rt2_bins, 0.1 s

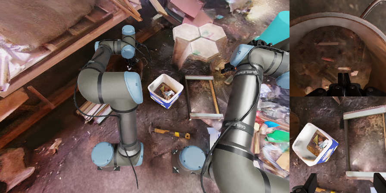R 377 -398 412, 26 31 -91, -2 -94 -33, 87. L 644 137 139, 0 -1 -100, -34 -94 1, 4. Camera -106 18 1016, 49 1 -87, 4 -100 1

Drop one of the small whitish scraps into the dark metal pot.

0 128 128 128 128 128 128 1 128 129 119 128 128 128 247
